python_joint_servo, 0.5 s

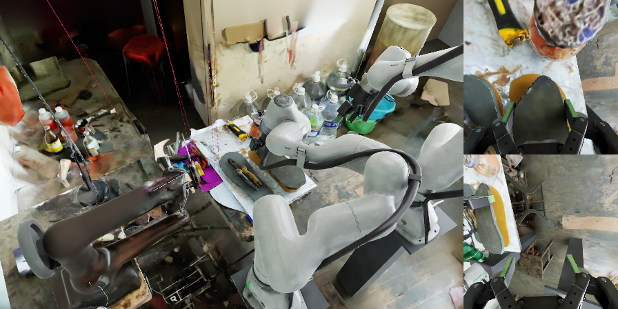R joints 27 -27 -36 -162 14 139 -14, 364 -270 180, 5 41 -91, 0 -91 -41, 90. L joints 71 -77 -103 -126 -88 119 23, 485 26 41, 19 3 -98, -9 -99 -5, 85. Camera -266 591 1173, 55 -30 -78, -47 -88 1
right.servo_j([0.474, -0.474, -0.629, -2.821, 0.238, 2.429, -0.240])
right.gripper.move(0.090)
left.servo_j([1.241, -1.340, -1.792, -2.193, -1.532, 2.079, 0.395])
left.gripper.move(0.085)

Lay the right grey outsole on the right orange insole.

right.gripper.move(0.091)
left.servo_j([1.288, -1.365, -1.854, -2.146, -1.579, 2.151, 0.400])
left.gripper.move(0.066)
